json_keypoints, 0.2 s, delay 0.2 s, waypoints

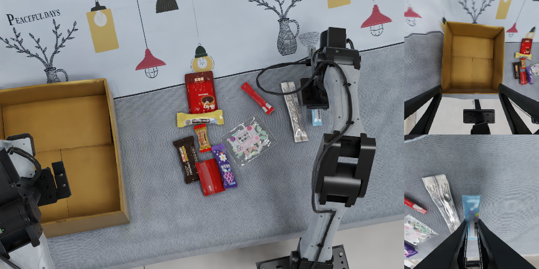R 377 -344 45, -6 3 -100, -15 -99 -2, 20. L 277 285 299, 46 2 -89, 3 -100 -1, 98. Camera 32 3 1419, 23 -4 -97, -19 -98 0
{"right": {"points": [384.1, -347.2, 165.1, 379.4, -324.2, 45.7, 373.6, -363.3, 45.0]}, "left": {"points": [221.4, 281.8, 405.9, 278.5, 225.7, 298.7, 275.3, 343.9, 300.3]}}

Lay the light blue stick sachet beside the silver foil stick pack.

{"right": {"points": [378.5, -360.7, 158.6, 377.5, -341.9, 38.7, 377.5, -379.0, 38.6]}, "left": {"points": [221.3, 281.8, 405.9, 278.4, 225.6, 298.8, 275.2, 343.8, 300.4]}}
